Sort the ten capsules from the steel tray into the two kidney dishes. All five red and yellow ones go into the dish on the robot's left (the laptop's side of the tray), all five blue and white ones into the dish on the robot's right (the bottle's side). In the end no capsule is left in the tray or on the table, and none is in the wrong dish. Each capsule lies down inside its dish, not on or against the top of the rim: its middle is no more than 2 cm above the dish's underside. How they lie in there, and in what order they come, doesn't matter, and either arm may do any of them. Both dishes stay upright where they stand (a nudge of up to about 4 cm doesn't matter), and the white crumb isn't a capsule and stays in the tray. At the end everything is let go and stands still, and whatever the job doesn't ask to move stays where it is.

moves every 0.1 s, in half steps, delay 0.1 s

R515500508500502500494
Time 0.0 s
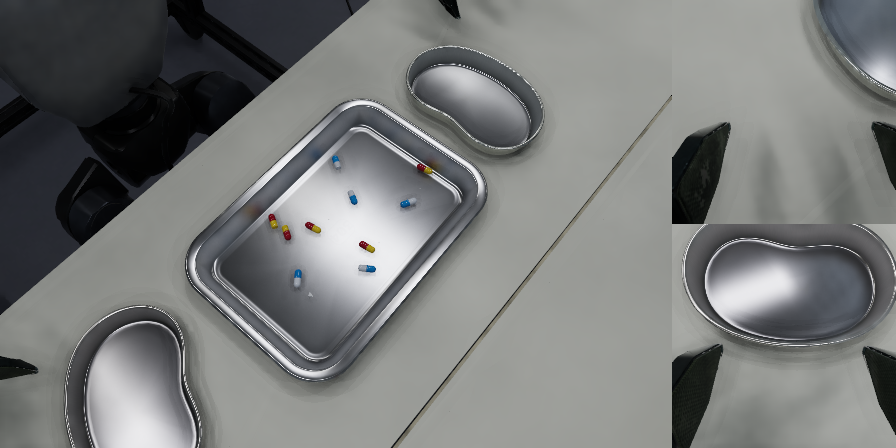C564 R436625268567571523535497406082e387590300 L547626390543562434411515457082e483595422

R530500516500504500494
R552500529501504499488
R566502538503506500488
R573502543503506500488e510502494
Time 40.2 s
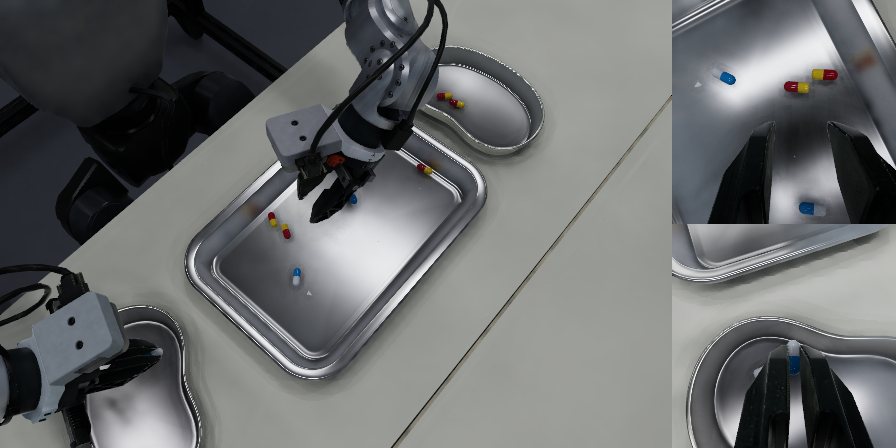C564 R457629282562570535546503411006e395588295 L491630320451582471461510592031e502589377

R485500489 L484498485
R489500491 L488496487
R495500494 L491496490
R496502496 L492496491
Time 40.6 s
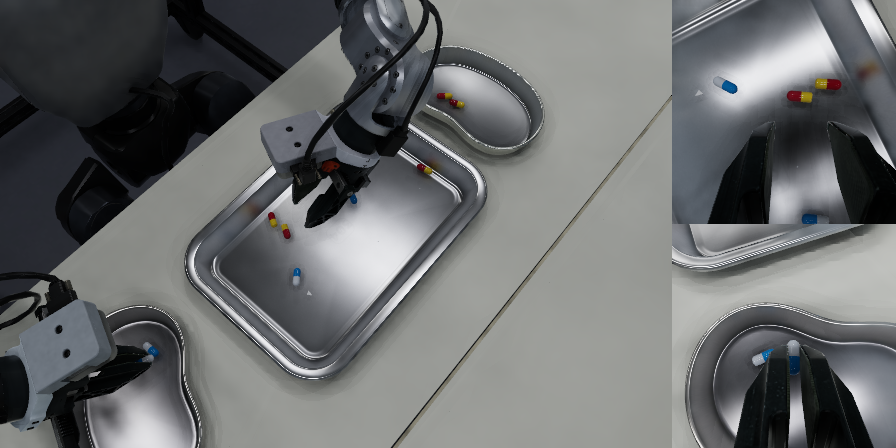C564 R456629280562570535546503411006e394588296 L489630319451582471461509592031e502589376

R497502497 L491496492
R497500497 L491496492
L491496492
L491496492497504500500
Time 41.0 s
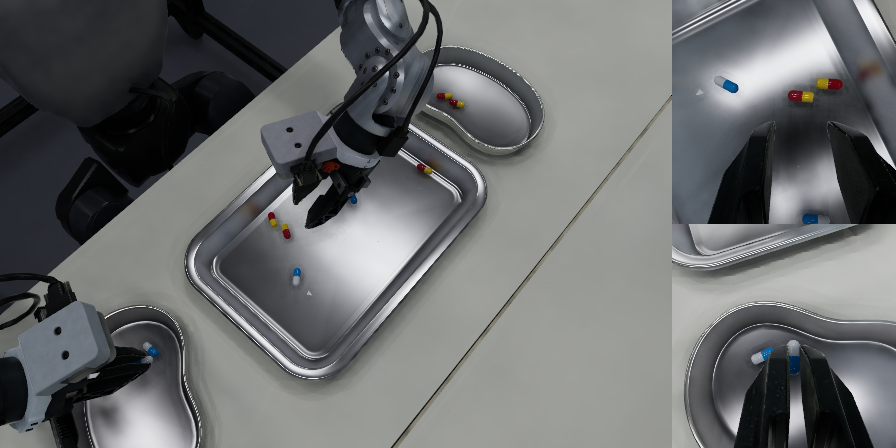C564 R455629280562570535546503411006e394588296 L489630319451582471461509591031e502589376

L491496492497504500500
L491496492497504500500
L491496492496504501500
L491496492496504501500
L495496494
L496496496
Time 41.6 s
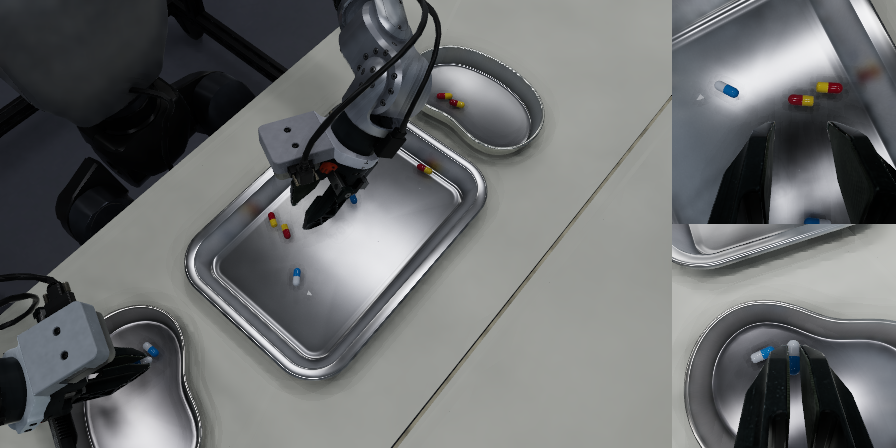C564 R455629280562570535546503411006e394588296 L489630319450582471462510592031e502589376

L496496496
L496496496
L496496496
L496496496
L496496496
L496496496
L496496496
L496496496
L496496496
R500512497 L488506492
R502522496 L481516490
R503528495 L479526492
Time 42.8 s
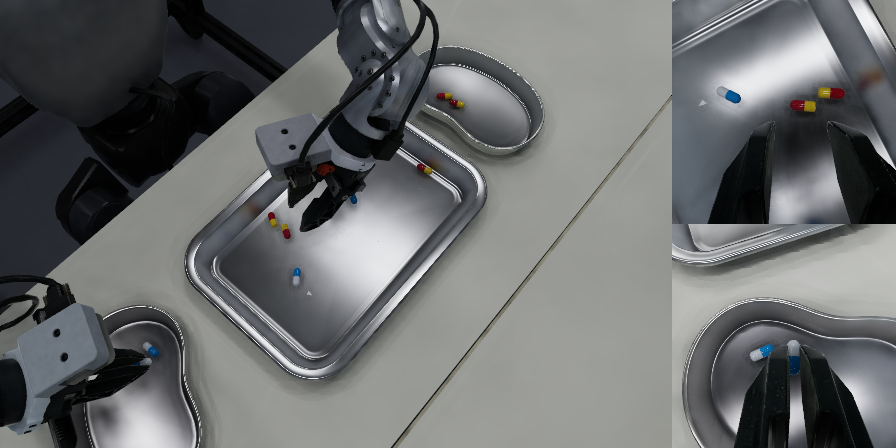C564 R455630280562570535546503411006e394588296 L488630318450581470462511592031e502590375

R503530497 L482532498
R501528499 L487528498
R501524499 L494524500
R501516499 L499520501
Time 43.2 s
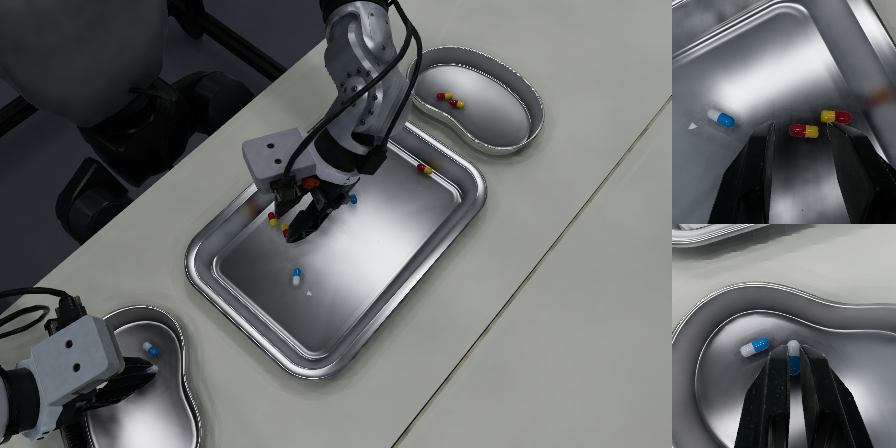C564 R455634279562570535546503411006e396591296 L484634316449580469462511592031e500592374

R503510500 L500516503
R504504502497500500514 L500512503501500499494
R504502502499500499514 L500508503501500499494
R503500503500498500509 L500506503501502499488
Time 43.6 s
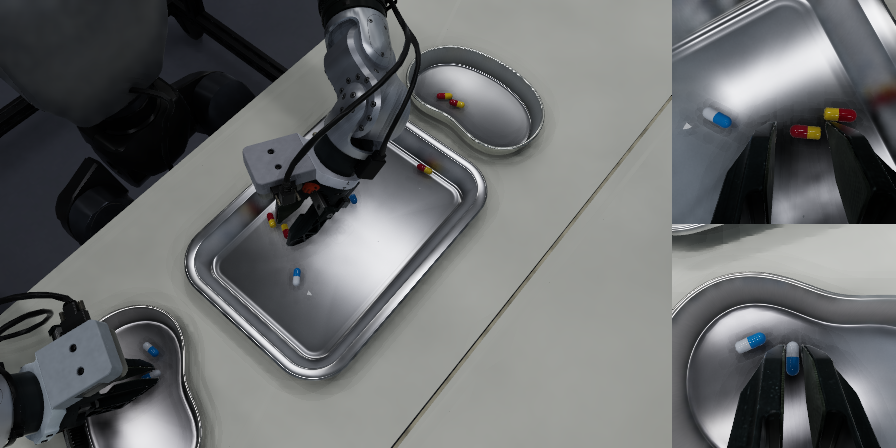C564 R455636279562571534546502411014e396592296 L484635316449581469462511592028e500592374

L498504504501502499488
R501488501 L498486504501502499489
R503476503 L498466504501500499491
R503460503 L500446503501500499491
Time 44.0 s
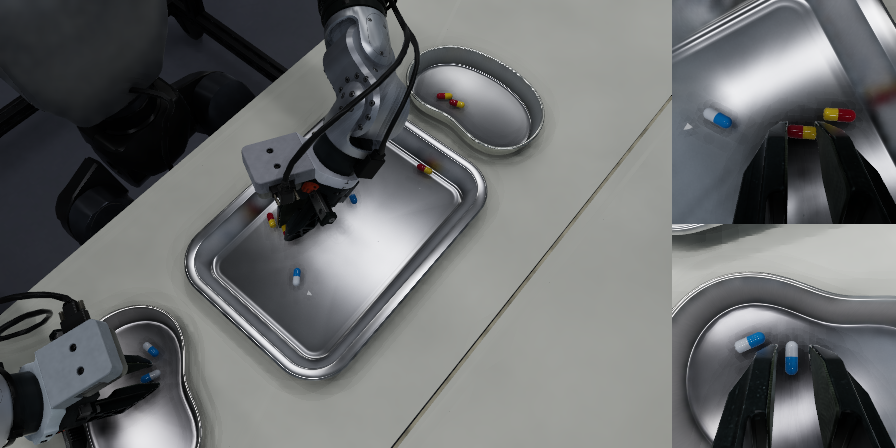C564 R455635278561571534546502411019e396591296 L485634316450581470462511592016e500592374

R507448505 L499436501500500500495
R507464505 L496460501500500503495
R508484506 L496488501500500503495
R507496505 L497502500500500503504
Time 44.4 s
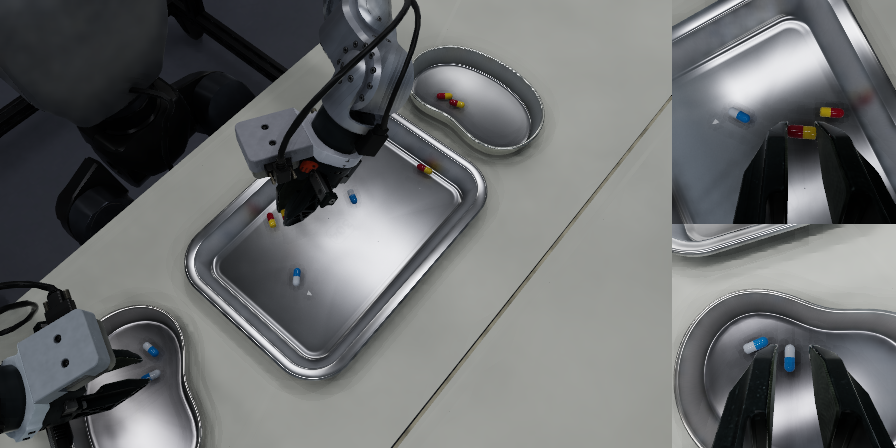C564 R455630278561572534547502412019e395588295 L485626316451582469462512592016e502588374

R505496503
R505496503 Le503494500
R505496503 Le503492500
R507496505 L500502503
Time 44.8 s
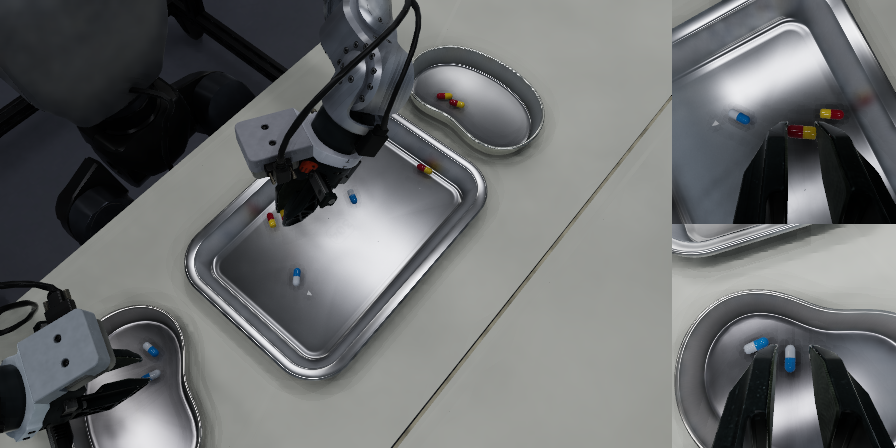C564 R455630278561572534547502412019e395588295 L485626316451582470463512592016e502588374

R505496503
R505496503
R505496503
R505496503
R504498502
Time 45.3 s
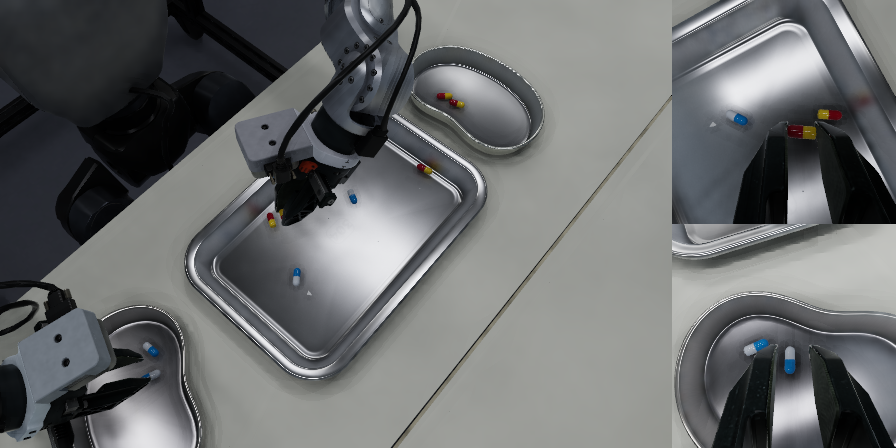C564 R455629279561572534547502412019e395588295 L485626317450581470463511592016e502587374

R503498503
R503498503
hold
hold
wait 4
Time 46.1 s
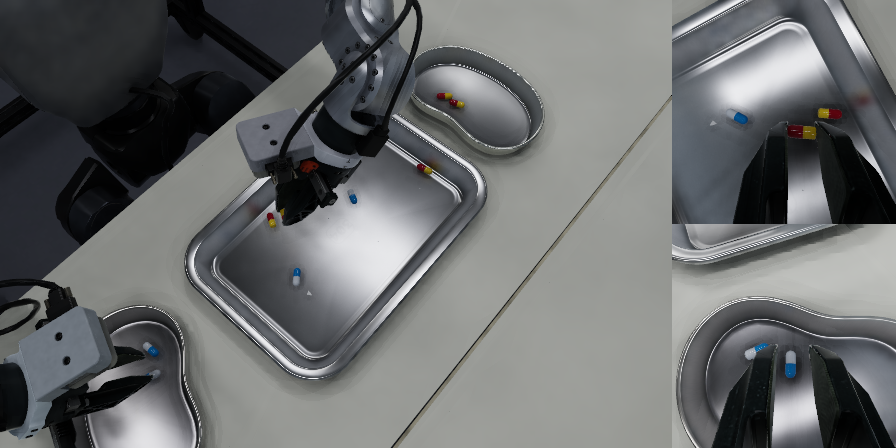C564 R455629279561571535547502412019e395588295 L485626317450581470462511592016e502587375

hold
R512498511 L514500509501492501500
R523496523 L527500519501484501500
R537496539 L544500531503474503500
R547496550 L550498536500468506500
R552498555500500500506 L556496539500464506500
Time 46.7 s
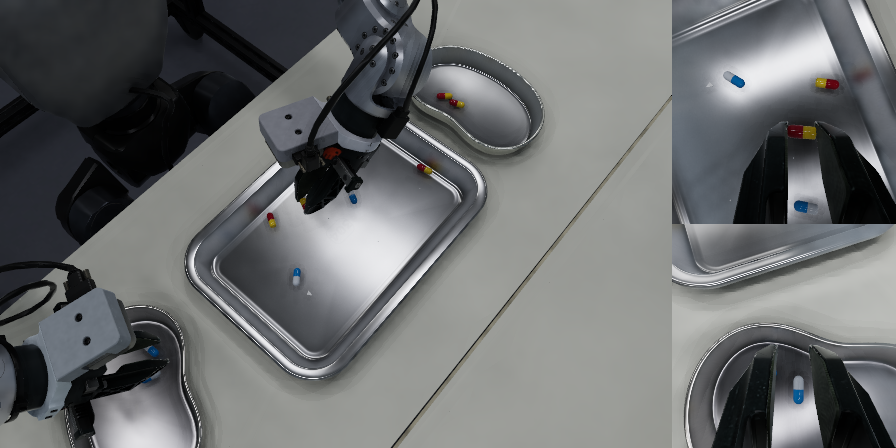C564 R460628283562570535547502412019e396589295 L491627321454582465452510587016e504586380

R552500555500500500506 L557494537500464506500
R550504557500500500506 L557494537500464506500
R549504555 L559496539500464506500
R549506555 L560496540500464506500
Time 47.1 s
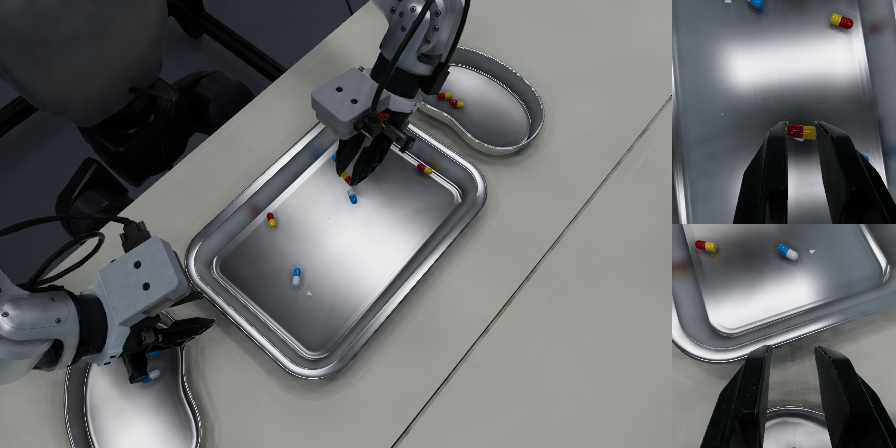C564 R470628293563569535547502412026e401592295 L502627328461581456433507574016e504585389

R549506555 L561496539500464506500
R549508555 L566498541500462506500
R548508554 L566498541500462506500
R548510554 L567498542500462506500
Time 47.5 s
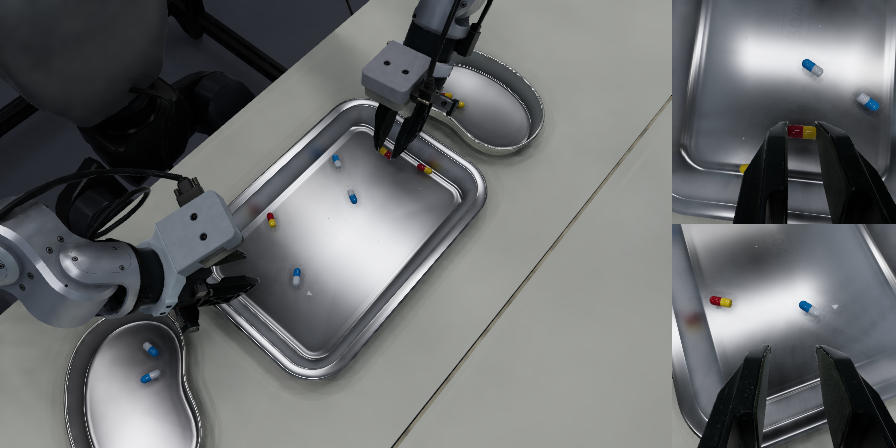C564 R479628303563569535547502412027e409596295 L513626336470581449418505557016e504584396

R548510551 L567500542501460507500
R548510551 L568500544502460506500
R549510550 L568502547502460506500
R531510529 L545502532501474504500
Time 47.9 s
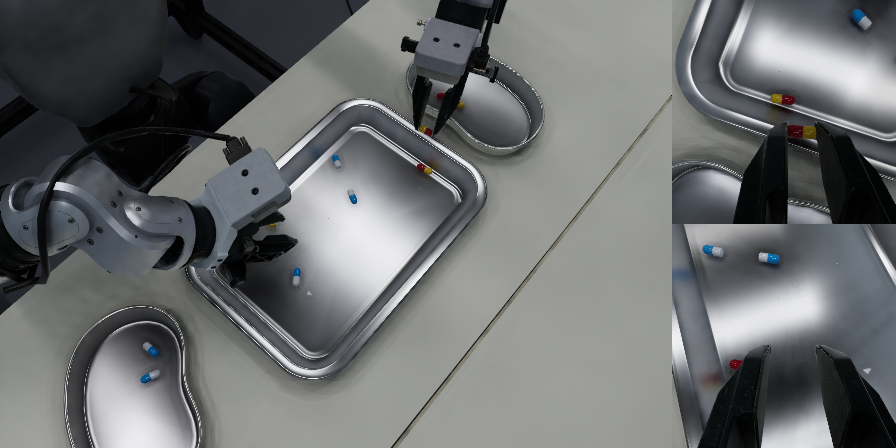C564 R488628314562569537548504412027e420600297 L525626343479580444407502537016e503583399

R527510521 L541504531501476504500
R530508522 L541504531500476503500
R535506530 L542504532501476504500
R522506515 L527504524501484501500
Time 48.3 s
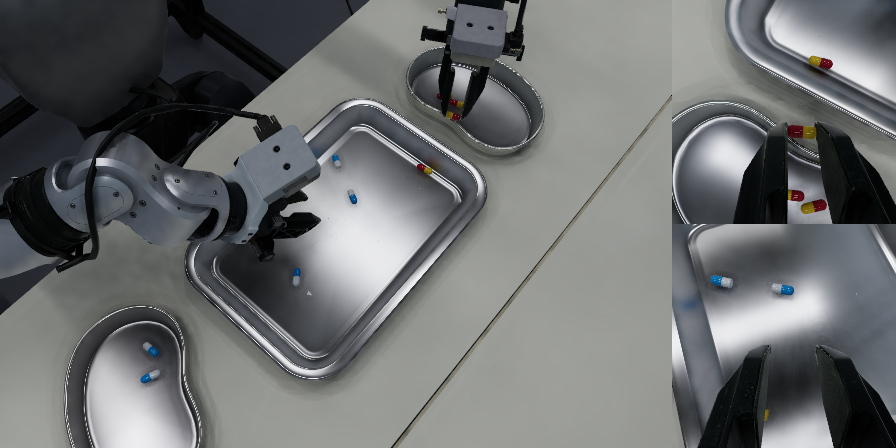C564 R494629320562569537547504412027e426602300 L532626347487580442402500522016e503583400

R518506511 L523504520501490501500
R519504512 L520504517
R522504515 L522506518501494501500
R518504511496500498500 L517508517
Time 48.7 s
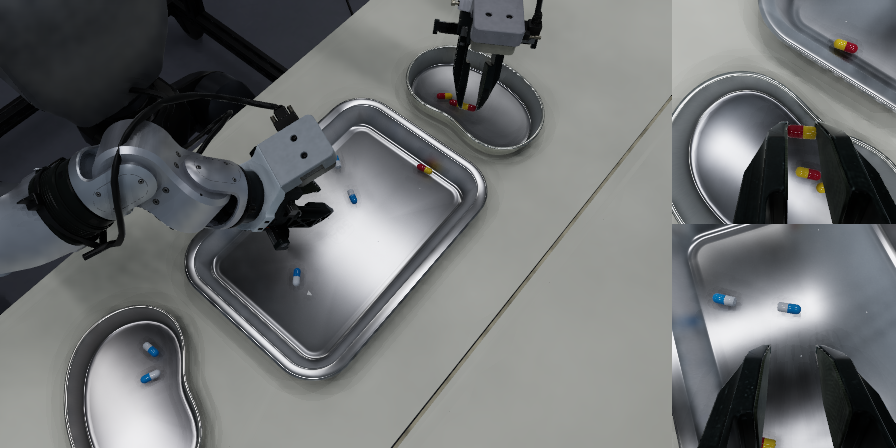C564 R497630323562570536547504412027e430602302 L537626350490579440401499516016e504583399

R516504509 L515508516
R515502511 L513508518
R516500512495498497500 L513508518506498500500
R516498512495498497500 L512510516
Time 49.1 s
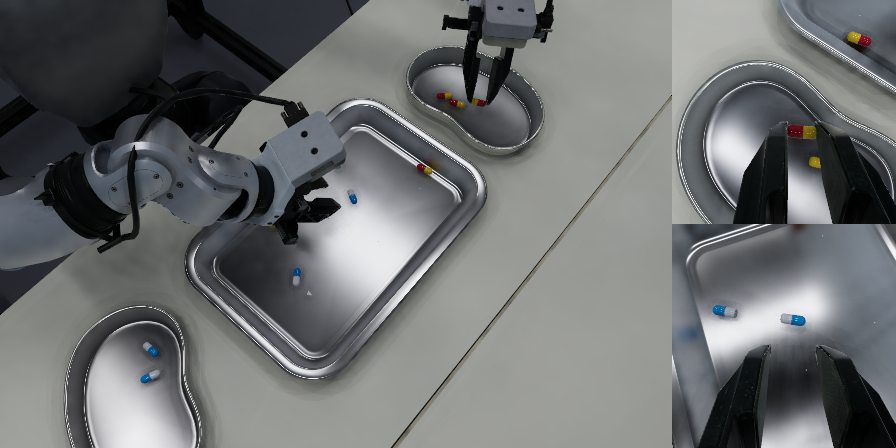C564 R499631325562570536546505411027e432603304 L539626352491579439401499514016e504583398

R512498508495498497500 L506510513
R508498503495498497500 L501510510
R507498502495498497500 L500508508
R507498502 L498508507
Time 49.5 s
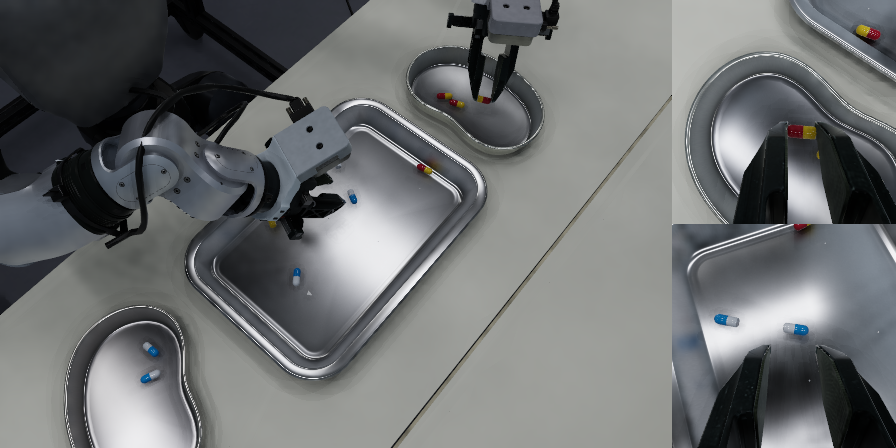C564 R500631326562570536546504411027e433603305 L541626352491579440401499513016e504583397

R505498503 L498508507
R505498503 L497508505
R505498503 L497508505
R505498503 L497508505
R505498503 L497508505
R505498503 L497508505
R505498503 L497506505
R505498503 L497506505
R505498503 L497506505
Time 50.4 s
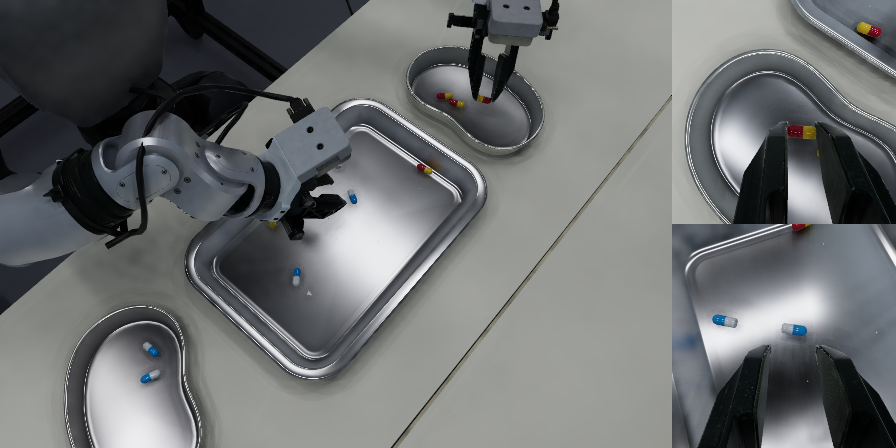C564 R500631325562570535546504411027e433603305 L541627353491580440401499513016e504583397

R505498503 L498506507
R503498503 L498506507
L498506507
L498506507
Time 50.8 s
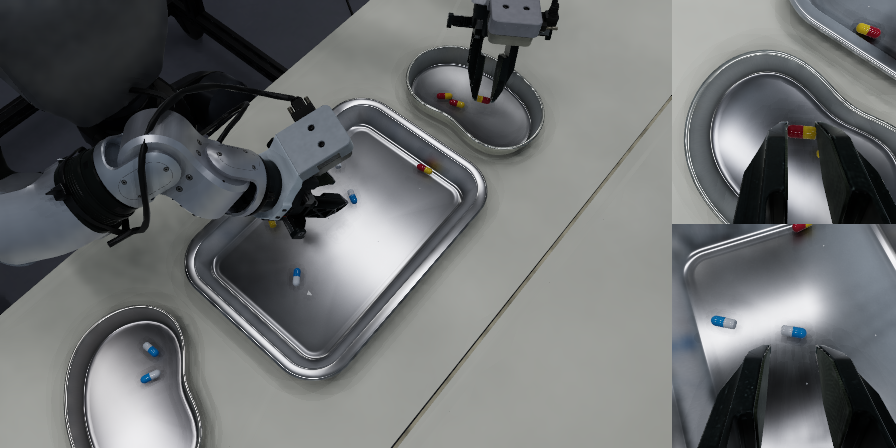C564 R500632326562570535546502411027e433603305 L541627353491580440401499514016e504583397

L498506507
R511506506 L498516507
R521516508 L500526506
R522526507 L500532503
R520528504 L500534503
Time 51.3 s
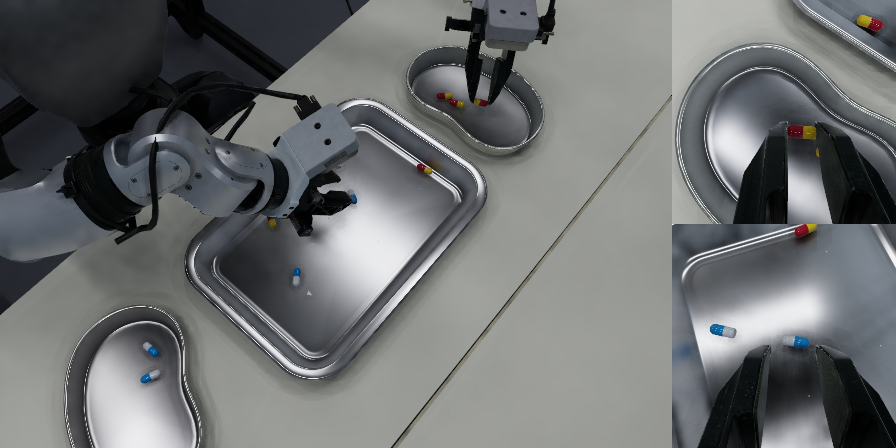C564 R502633327563570535547502412027e434603306 L540629353490580441401499514016e504584396

R513524502 L501530504
R508522500 L503524503
R504514499 L503518503
R500512500 L500514503
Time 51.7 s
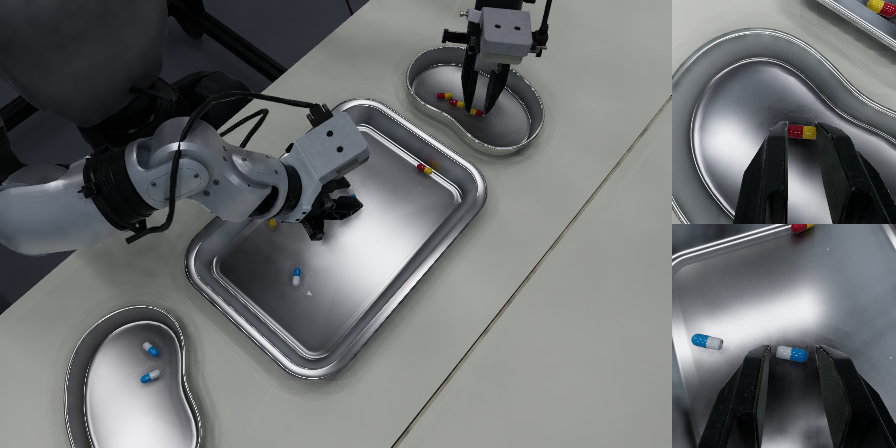C564 R505637327563570534547501412027e436604308 L540633353490580441401498514016e504586395

R499508501501500501494 L500508503500498500514
R499506501500500503494 L499506501500500500514
R496506501500500503488 L500502500500500500509
R496506501500500503488
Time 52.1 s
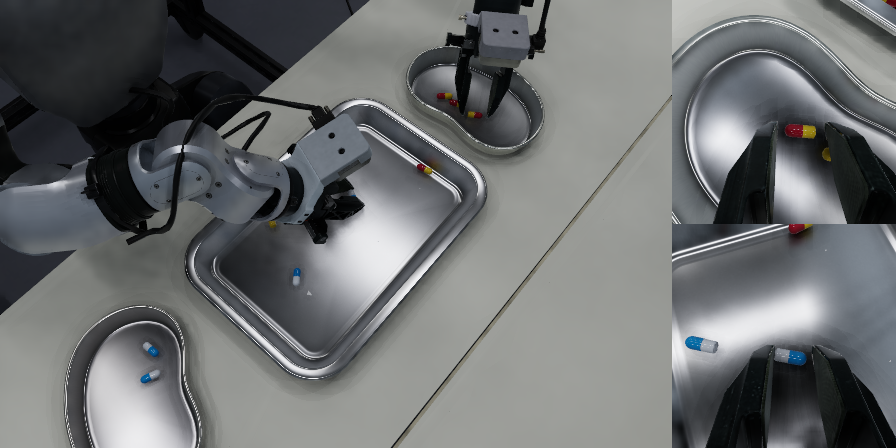C564 R505637327564569534547501412020e436604308 L540635354491580441401498514028e504586394

R496486501501500504490 L500488500
R496468501501500504491 L500476500
R497446503501500501494 L500460497
R497434505503500500494 L500452497
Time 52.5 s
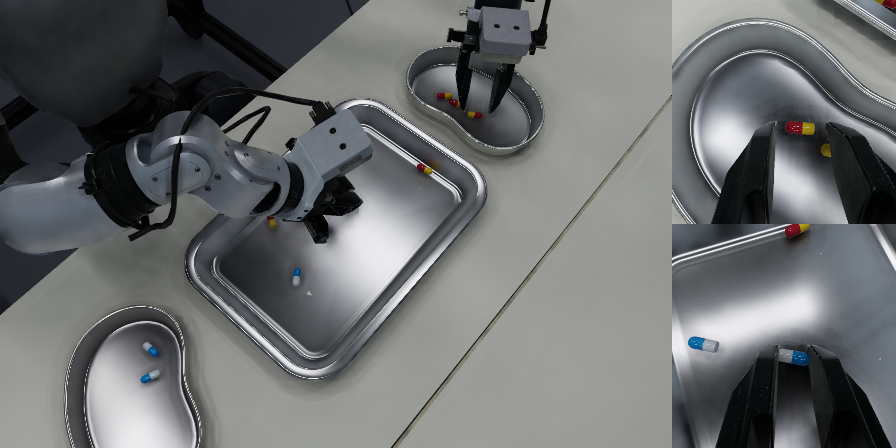C564 R505634327563570533546500411017e437603307 L541633354491581442401499514029e504585395

R496462504504500502504 L499466496
R496490501 L498486494
R497504503 L500496494
R497504503 L499496496
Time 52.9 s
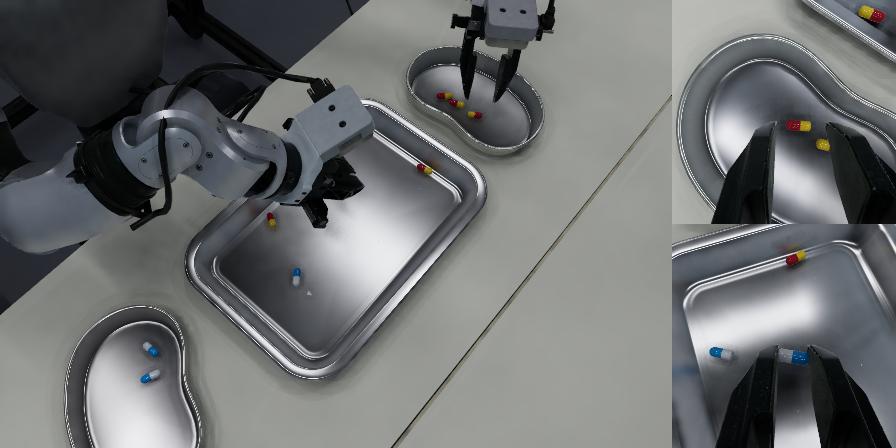C564 R505628327563570533546500411017e439601306 L541628354491581443401499514029e504583397

R496504501 L499496496
R496502501 L499496496
hold
hold
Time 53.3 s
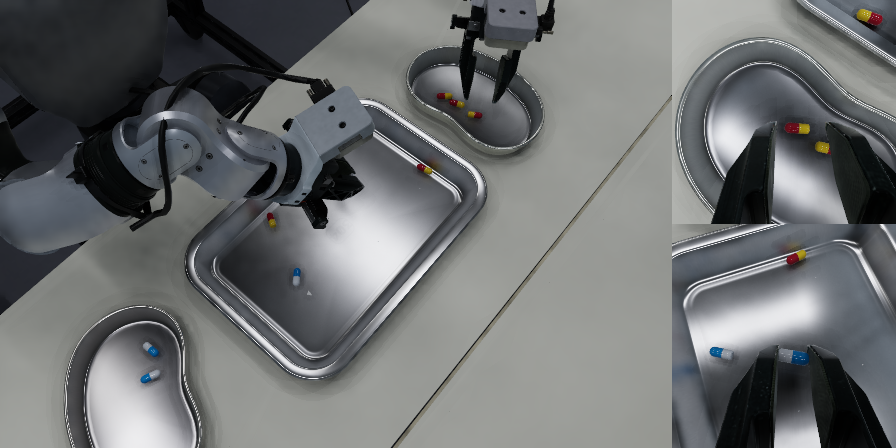C564 R505628327563570533546500411017e438601307 L540628354491581442401499514029e504583397

L501496499
hold
hold
hold
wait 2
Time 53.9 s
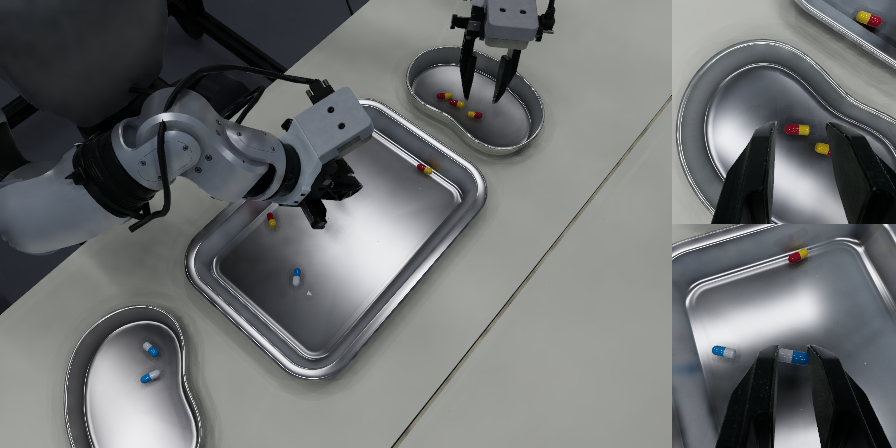C564 R505628327563570534546501411017e438601306 L540628354491581442401499514029e504583397

hold
hold
R491500487 L488498492500506500500
R480500475500502500500 L474496486501512501500
R467498460500504500500 L455496473500522503500
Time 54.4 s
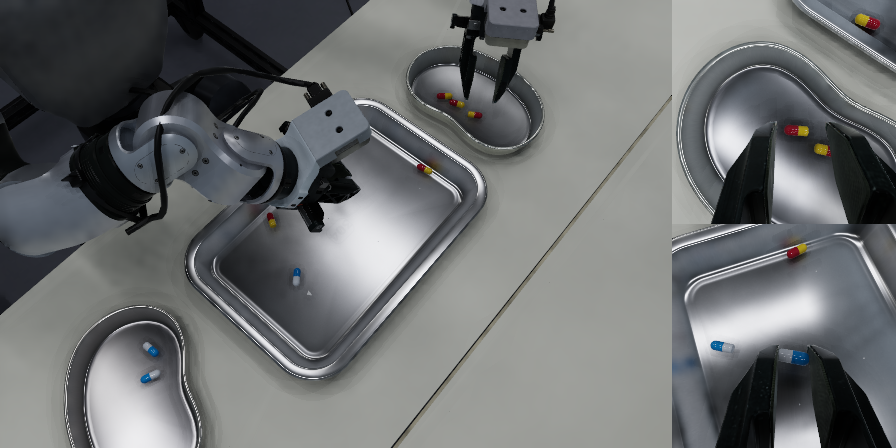C564 R503628326562571534546502411017e437601305 L540627353490581442401499515029e504583397

R460494455500504497500 L442498468501526504500
R455494446 L435502466502528506500
R455492449500504497500 L434502468502530506500
R458490449 L435504466502530506500
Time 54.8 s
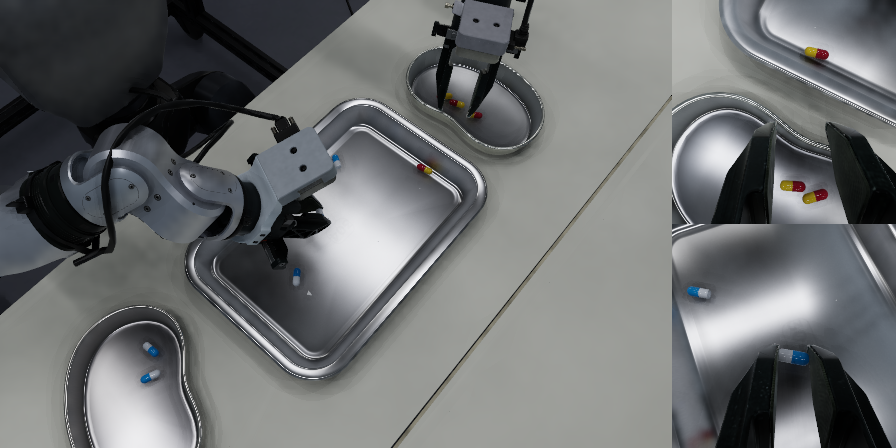C564 R495629316563571531543502410017e428601300 L531626348480580444404497529029e504583398

R458490449500504497500 L433504463501530504500
R456490445500504497500 L431502462501532504500
R458492447500504497500 L431502462501532504500
R458492444500504497500 L433502463501532504500
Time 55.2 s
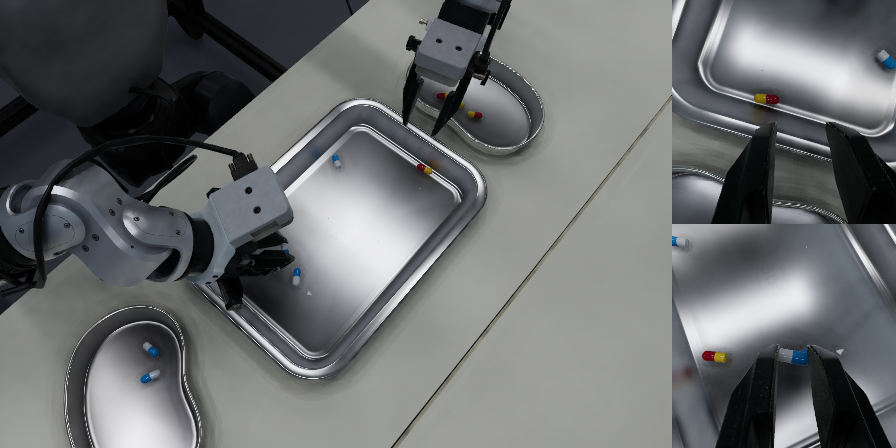C564 R486629306563572529540502408017e418599296 L520626342468580448411494545029e504584397

R458492444502504496500 L435504466501532504500
R455492441502506496500 L435504466501532504500
R457492439500508497500 L435506466503530503500
R458492438500508497500 L435506466503530503500
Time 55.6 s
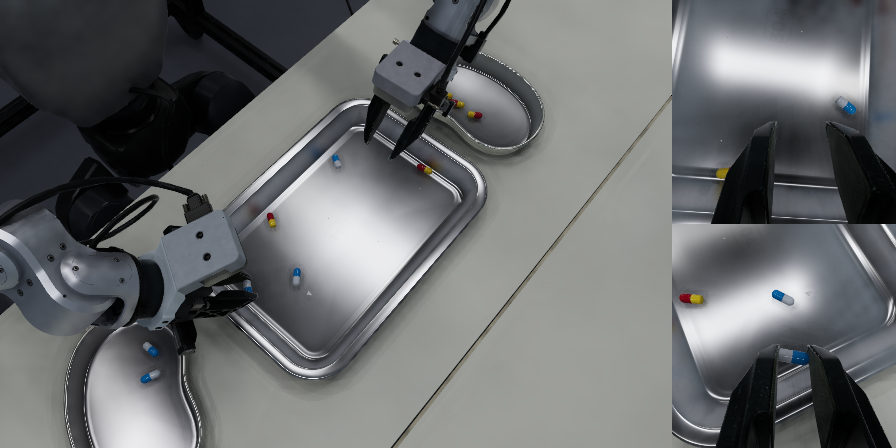C564 R478628296564571528537503407017e408596295 L509626336456577455421490560029e504585392

R457494437500506497500 L435506466501532501500
R454496434500506497500 L438506467501532501500
R453496432497508497500 L437506468501532501500
R456496435496508498500 L441508470501528501500
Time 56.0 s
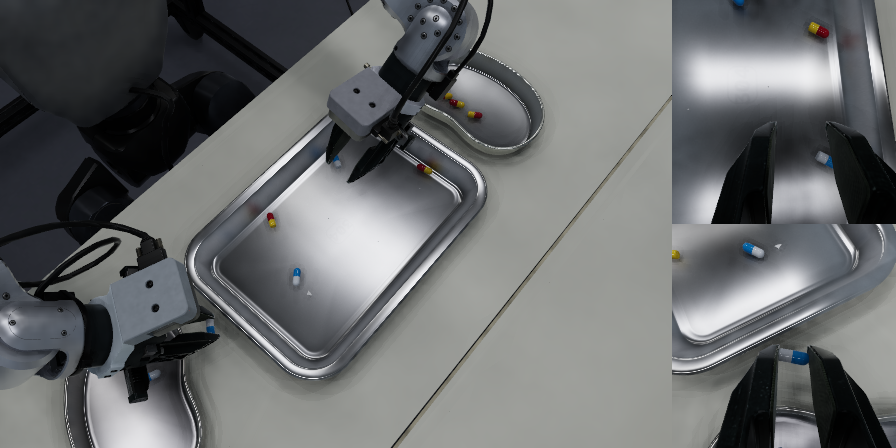C564 R469628287565571527535504406017e402592294 L498627329446576464433488573029e504586386

R461496441496506498500 L452508476501524501500
R468498449497506500500 L461506481503520500500e498494467
R478498463497506500500 L478504487501514499500e500490479
R481500469 L479506489500508500500
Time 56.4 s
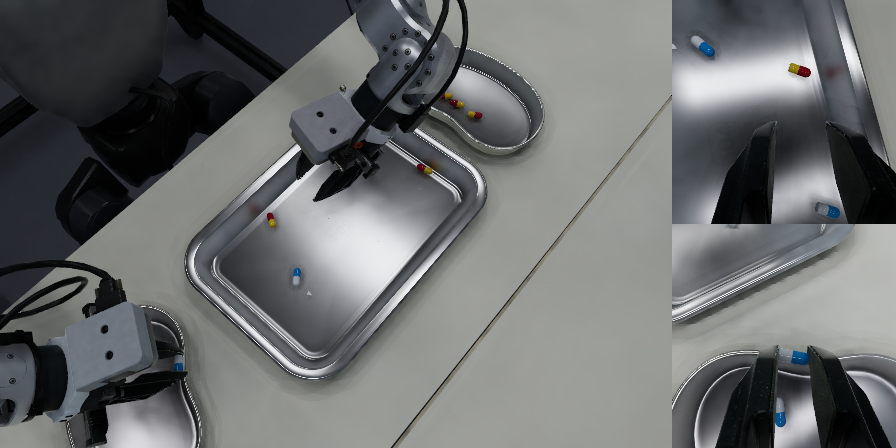C564 R464628279566570525532504405017e398590295 L491628326442577472443487581029e504587380

R479500470 L474506489499506501500
R476502467 L474504486
R479502470 L475502487
R482502473 L477500486
